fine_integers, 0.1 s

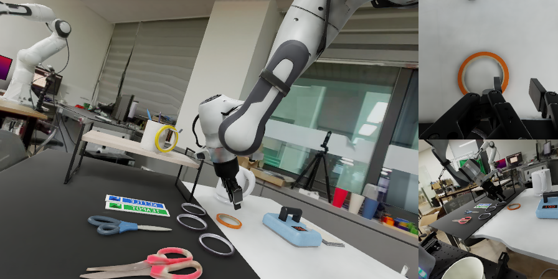R 579 -42 93, 7 -60 -80, -97 13 -18, 39. Camera 50 397 264, 88 -47 0, -44 -84 30
57918,-4234,9278,17093,-20782,7540,3928

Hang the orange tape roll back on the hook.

59186,-5805,7749,17049,-19583,7358,3926
